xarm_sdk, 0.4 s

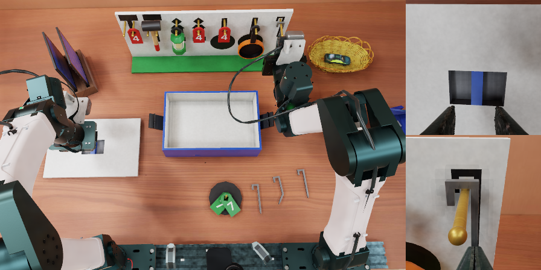R 542 -174 118, 100 0 -8, 0 -100 0, 4. L 286 332 69, 14 4 -99, 2 -100 -4, 33. Camera 56 26 795, 32 1 -95, -1 -100 -1
right.set_servo_cartesian([542.4, -174.5, 118.5, 177.2, -85.3, 2.9])
right.set_gripper_position(33)
left.set_servo_cartesian([285.7, 332.3, 69.1, -177.8, -8.1, 0.6])
left.set_gripper_position(294)

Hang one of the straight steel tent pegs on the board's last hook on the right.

right.set_servo_cartesian([541.4, -174.5, 116.6, 178.0, -85.0, 2.2])
right.set_gripper_position(268)
left.set_servo_cartesian([285.7, 332.3, 69.1, -177.8, -8.0, 0.6])
left.set_gripper_position(286)
